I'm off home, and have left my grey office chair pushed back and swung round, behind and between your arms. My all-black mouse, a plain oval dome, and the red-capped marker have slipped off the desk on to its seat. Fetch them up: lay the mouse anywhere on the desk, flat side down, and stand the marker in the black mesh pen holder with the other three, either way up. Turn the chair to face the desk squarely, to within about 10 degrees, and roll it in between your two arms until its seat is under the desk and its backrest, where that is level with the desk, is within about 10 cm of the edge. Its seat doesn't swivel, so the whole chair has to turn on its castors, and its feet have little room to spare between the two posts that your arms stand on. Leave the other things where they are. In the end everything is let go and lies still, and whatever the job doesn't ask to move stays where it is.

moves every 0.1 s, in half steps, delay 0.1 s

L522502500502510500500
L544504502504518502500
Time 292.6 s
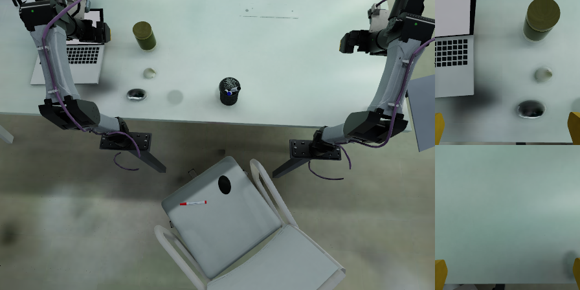C575 R620684380502589546600501495093 L395682391501587549600501495093

L570508502508530503500
L585504503512536503500
L562492501516528503500
L560492503516530505500
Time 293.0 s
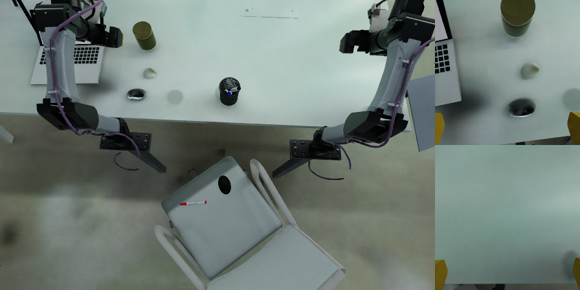C575 R620684380502589546600501495093 L406686391509588547598501480093

L568500502516534505500
L564502501514534505500
L566506498514534505500
L568506500516536505500
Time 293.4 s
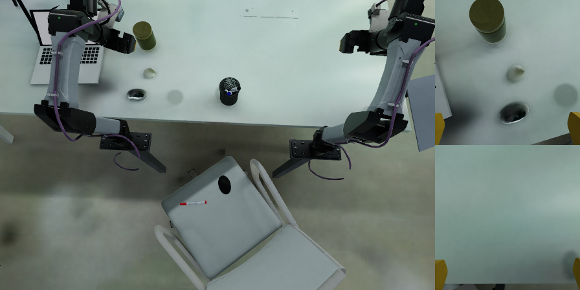C575 R620684380502589546600501495093 L417688390515587547593503464093

L564504499516534505500
L566508496516536503500
L568510496518536502500
L564508495516534503500
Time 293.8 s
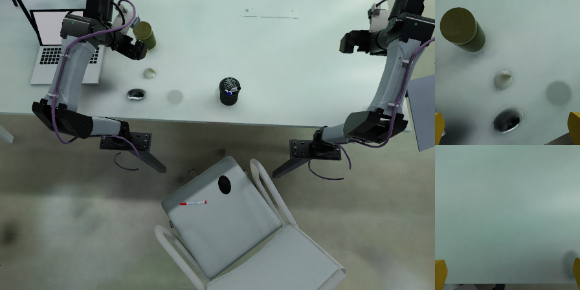C575 R620684380502589546600501495093 L428693389522586546585506448093

L568510492516534503500
L570512492518536500500
L565514490516534501500
L565516486518534500500
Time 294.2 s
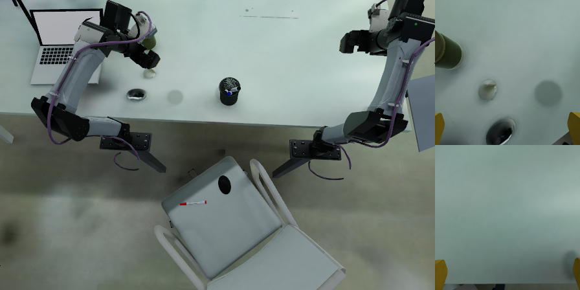C575 R620684380502589546600501495093 L439698386529586542574508433093

L571514486518536500500
L569516484518534500500
L567516484518534498500
L567522482518534498500
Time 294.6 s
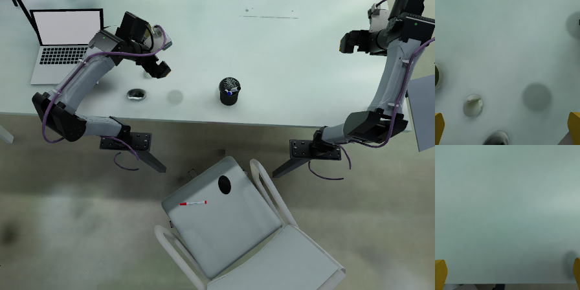C575 R620684380502589546600501495093 L450704382536585539560511420093

L567522482516534499500
L570522478516536499500
L570524478516536499500
L570532476514534501500
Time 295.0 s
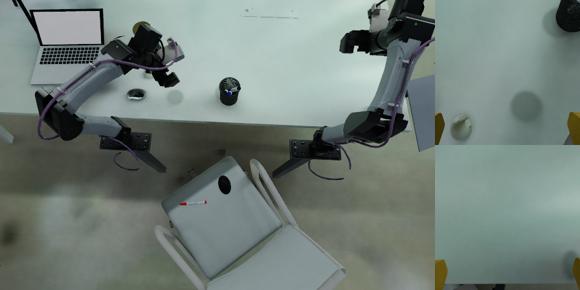C575 R620684380502589546600501495093 L460710376542584535544515411093

L570540472512534501500
L570540470512534501500
L568540468512534501500
L567540466512534501495
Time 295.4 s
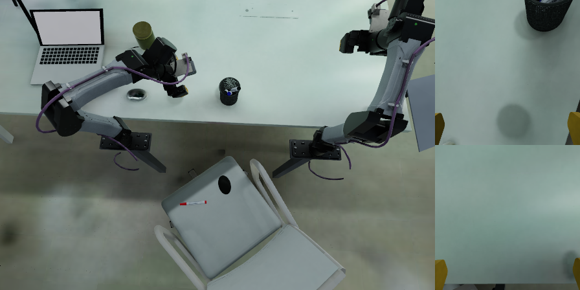C575 R620684380502589546600501495093 L470718370546584528526518405093

L567542464512534501495
L565542462510534501500
L548526478510524499500
L546526476510524499500
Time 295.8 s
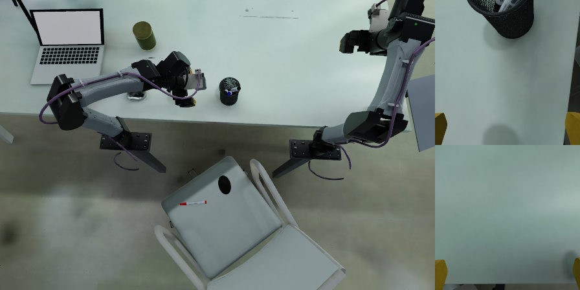C575 R620684380502589546600501495093 L479726362547585522509520402089

L549532468510526501500
L556546453508532503500
L543538464506526503500
L539536467506524503500
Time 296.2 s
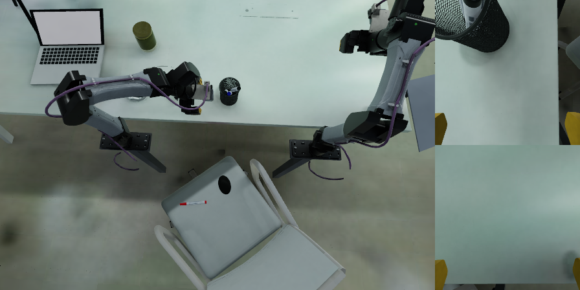C575 R620684380502589546600501495093 L486732356548586517494522403089

L543534462508526501500
L550546448506532503500
L539538461506526503500
L535538461506524503500
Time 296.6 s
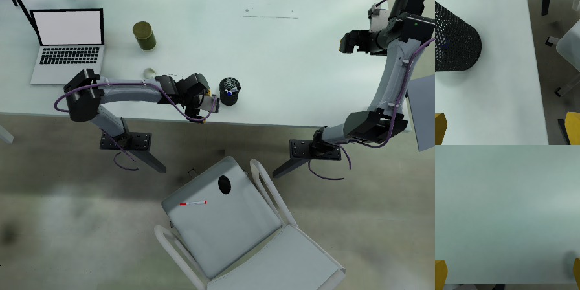C575 R620684380502589546600501495093 L492739348547588512481523405089

L536540457506526503500
L543548444506530505500
L532540457504524506500
L535536459506524503500
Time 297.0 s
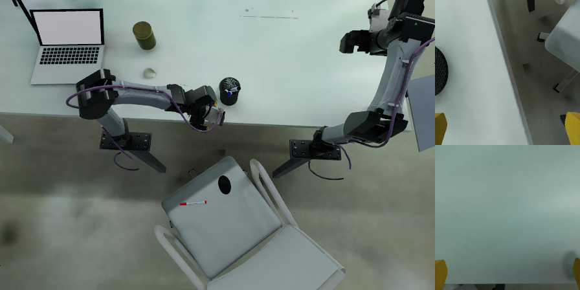C575 R620684380502589546600501495093 L496747340544590506467522408089

L540532456506526501500
L547540444506532503500
L542528456506526501500
L545524458506524499495
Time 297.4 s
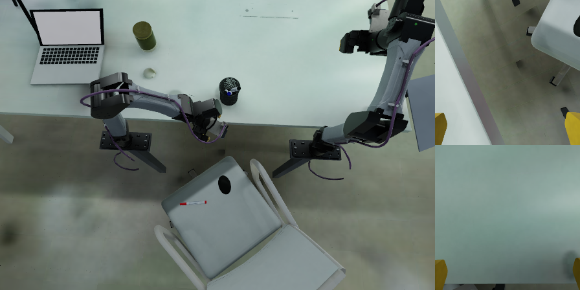C575 R620684380502589546600501495093 L499755332538592502454521414089

L544526454506526501495
L547538440506530503500
L538530453506524503500
L532532453506524503500
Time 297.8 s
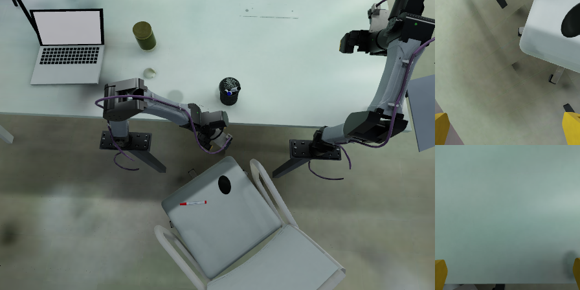C575 R620684380502589546600501495093 L503762324535594498442520421085

L534534453506524505500
L537546441507528507500
L528536451504524506500
L520540452505524508500
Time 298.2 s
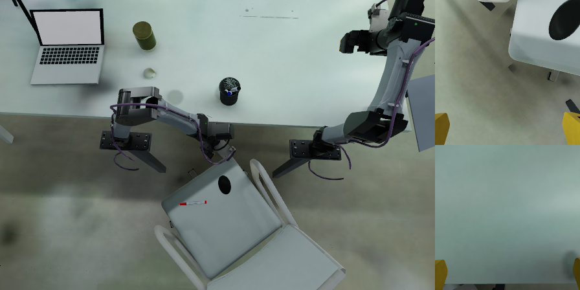C575 R620684380502589546600501495093 L506769315530595496432519429085

L522542450505526510500
L525552440507528511500
L514544449505524512500
L502548452505524516500
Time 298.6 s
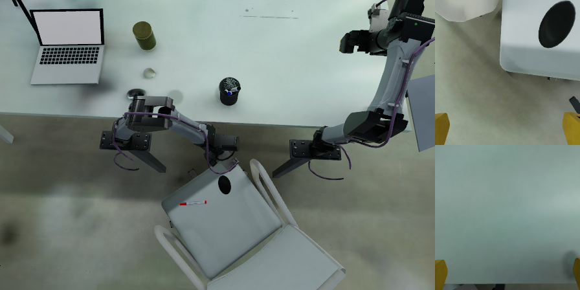C575 R620684380502589546600501495093 L510776307526596495424518438085

L502552454507524517500
L503562444508528519500
L490552453508524519500
L482556455508524521500
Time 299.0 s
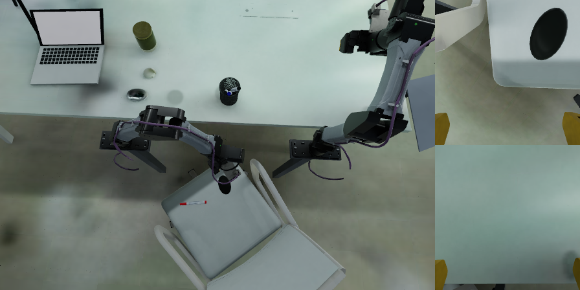C575 R620684380502589546600501495093 L513784299522597495416516447085

L484560457508524523500
L488570451510526523500
L481558461508522521500
L471560466510520523500
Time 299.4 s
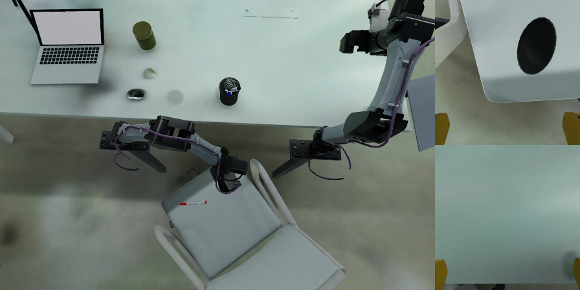C575 R620684380502589546600501495093 L515792290516599495410512457085

L476558474510518523500
L482562475508516521500
L474558478508516521500
L467542489508512521500
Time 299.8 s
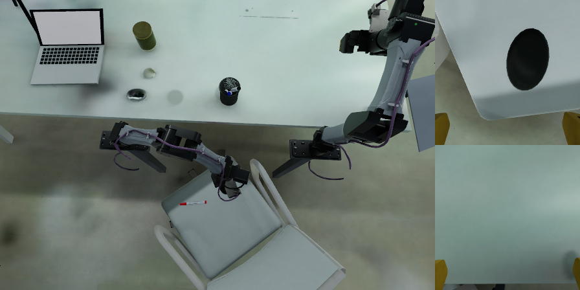C575 R620684380502589546600501495093 L515801285510599496407508465085

L469534493508510519500
L473530494507508517500
L476532496505508516500
L472534496505508516500
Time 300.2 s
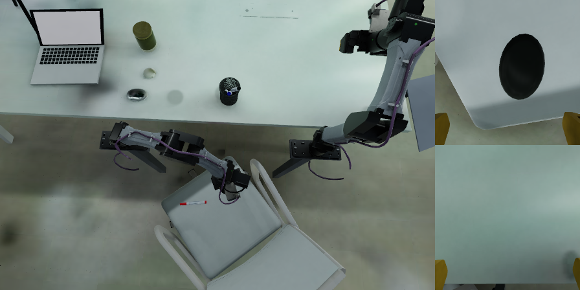C575 R620684380502589546600501495093 L515805282507600497406506468085

L470532499507508517500
L472530498507508515500
L474530496505508516500
L472526498505506516500
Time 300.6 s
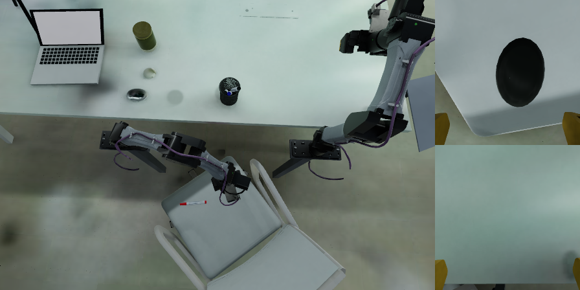C575 R620684380502589546600501495093 L515808281505600497405504469085

L472522502505506516500
L470518503505506514500
L472514504505504514500
L472514504505504514500
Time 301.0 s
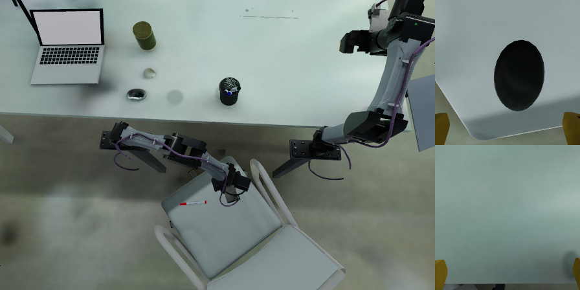C575 R620684380502589546600501495093 L515810281505600498405504470085

L472514504505504514500
L472514504505504514500
L474512504505504512500
L478508504505504510500
L488502503502502506500
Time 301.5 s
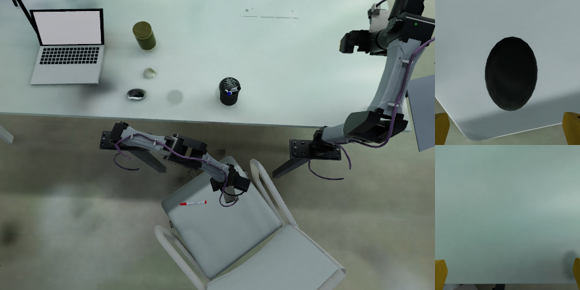C575 R620684380502589546600501495093 L512811281500600499404500471085

hold
hold
hold
hold
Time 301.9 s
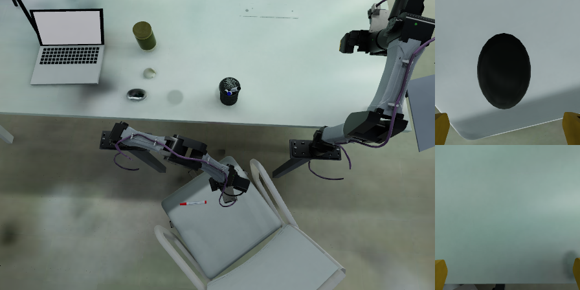C575 R620684380502589546600501495093 L511811281498600500404498472085

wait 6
L506520498500502498500
L510540495500504498500
L508540497
L502544500
L504536498
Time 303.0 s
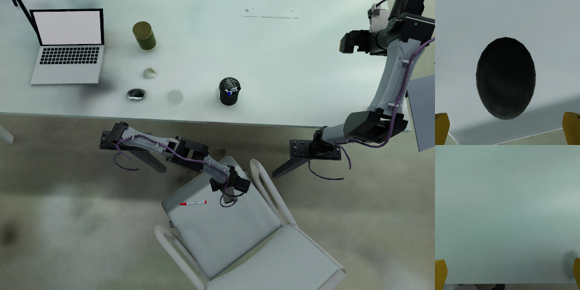C575 R620684380502589546600501495093 L511816281497600501404497473085

L514534495
L516530495498502494500
L514526495498502494500
L512522495498502494500
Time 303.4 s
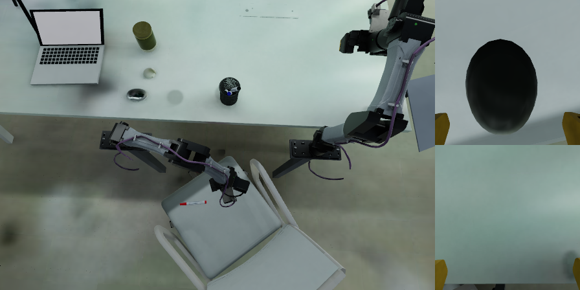C575 R620684380502589546600501495093 L511821281496600501404496474085

L512520495498500494500
L512522495498500494500
L512522495498500494500
L512518495498500494500
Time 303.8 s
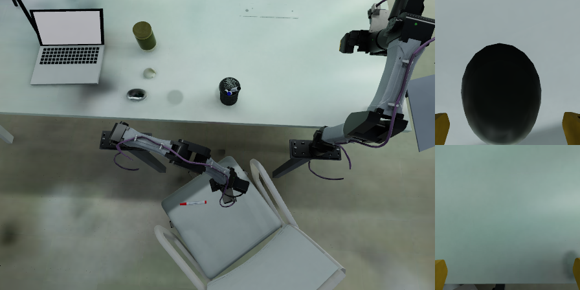C575 R620684380502589546600501495093 L511824281496600501403496474085

L512512495498500494500
L512506495498500494500
L514504495498500494500
L512504495498500494500
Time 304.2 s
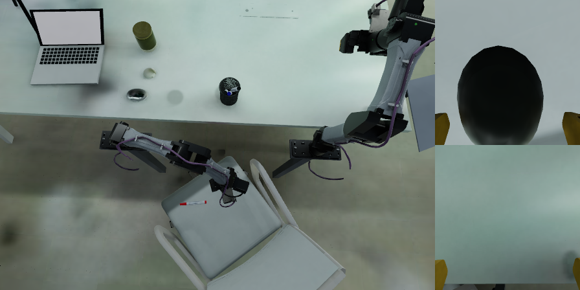C575 R620684380502589546600501495093 L511825281496600501403496474085

L510504495498500494500
L506504498
hold
L496504500
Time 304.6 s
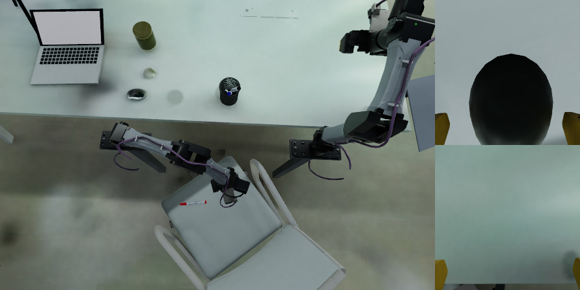C575 R620684380502589546600501495093 L513826281499600500403499474085

L494504502
L494502502
L494502502
L494500502
L494502502
L494502502
L494502502
L496500500
hold
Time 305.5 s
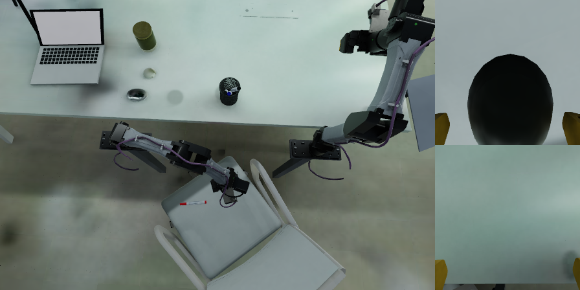C575 R620684380502589546600501495093 L512826281499600500403499474085

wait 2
L500500500500500500495
L500498500500500500495
L500500500500500500490
L500500500500500500490
